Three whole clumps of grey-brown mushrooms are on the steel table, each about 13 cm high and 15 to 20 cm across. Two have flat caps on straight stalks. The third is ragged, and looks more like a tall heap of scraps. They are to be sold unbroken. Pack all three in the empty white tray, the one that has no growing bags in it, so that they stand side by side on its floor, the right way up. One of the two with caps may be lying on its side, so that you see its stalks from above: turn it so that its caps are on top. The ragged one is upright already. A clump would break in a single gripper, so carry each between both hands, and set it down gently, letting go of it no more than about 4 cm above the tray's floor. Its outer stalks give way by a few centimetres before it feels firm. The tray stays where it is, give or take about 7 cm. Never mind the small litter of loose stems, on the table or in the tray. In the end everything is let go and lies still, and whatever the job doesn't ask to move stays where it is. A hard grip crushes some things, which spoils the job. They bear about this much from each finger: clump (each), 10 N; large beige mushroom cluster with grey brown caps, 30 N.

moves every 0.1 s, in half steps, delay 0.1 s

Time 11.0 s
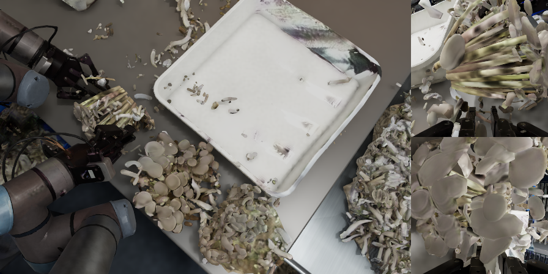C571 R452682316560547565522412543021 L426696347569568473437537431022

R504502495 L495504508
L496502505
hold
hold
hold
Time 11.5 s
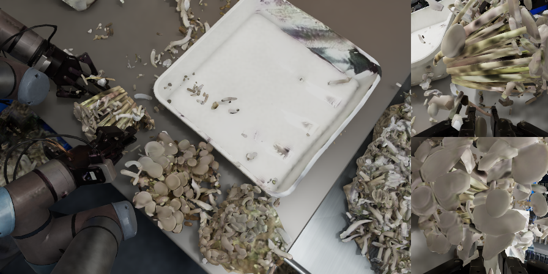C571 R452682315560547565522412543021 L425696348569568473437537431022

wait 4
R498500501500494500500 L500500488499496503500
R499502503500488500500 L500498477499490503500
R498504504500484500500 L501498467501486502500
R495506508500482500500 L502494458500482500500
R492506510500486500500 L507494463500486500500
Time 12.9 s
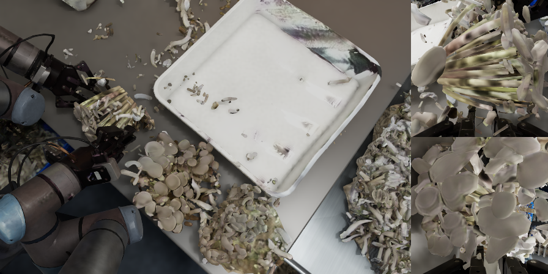C571 R451683316554547570518412545021 L426696342570568479443536426022

R498504501
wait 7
R497500502 L502500499
R496500505 L502498496
R496500505 L502498496
R497500502 L502498496
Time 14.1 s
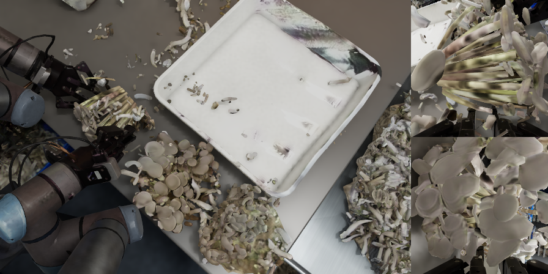C571 R451684317554547570518412545021 L426695342570568479443536426022

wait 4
R497498499 L500498500
R497492499 L500494500
R497488499 L500488500
R497478499 L500480500
R497470499 L500472500
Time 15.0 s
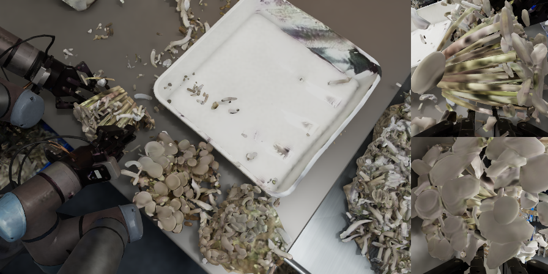C571 R451684317554547570518412545021 L426695341570568479443536426022

R497462499 L501466502
R497458499 L500462500
R497466499 L500470500
R497474499 L500478500
R497484499 L500486500
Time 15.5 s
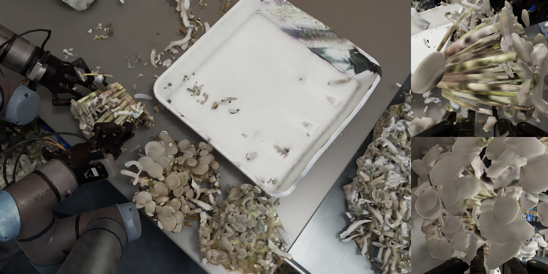C571 R451679317554547570518412545021 L426690341570568479443536426022

R497490499 L500492500
R497494499 L500496500
R497494499
R497496499
R497496499
R499480498 L501482502499498498500
R499464498 L501466502
R499440498 L501444502
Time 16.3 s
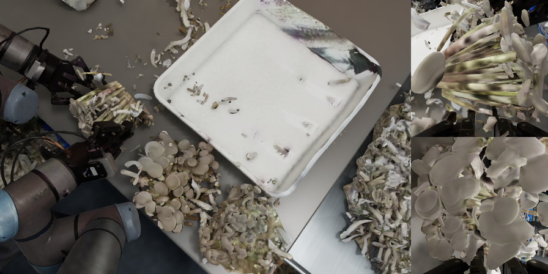C571 R451678317554547570518412545021 L426689341570568479443536426022

R499422498 L503426501
R503402498 L507406500
R508388497 L511390498
R524372497 L526374496
R537360496 L539362495
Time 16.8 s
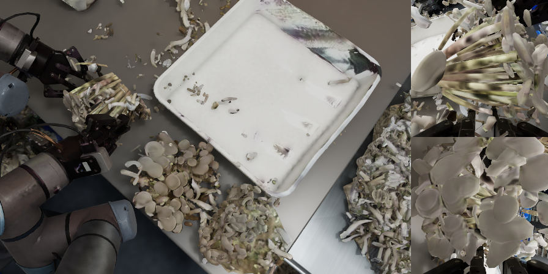C571 R451666317554547570518412545021 L427678341571568480444536425022

R570362492495500510500 L569360490494498509500
R597366489488500519500 L592362485488498519500
R630392485481500530500 L621382479480498532500
R654416482473500540500 L641402474473500540500
R671448479467498549500 L657430469466500547500
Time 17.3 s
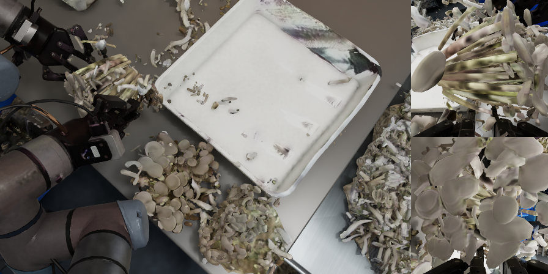C571 R463647316551553567523416548021 L437658340566572477442529423022

R681472477462498556500 L667452465463498554500
R684490478457498560500 L670470463456498558500
R684500478455496563500 L670480463454496562500
R679508478452496563500 L667488462449496562500
R675512479450494564500 L663494463447494563500
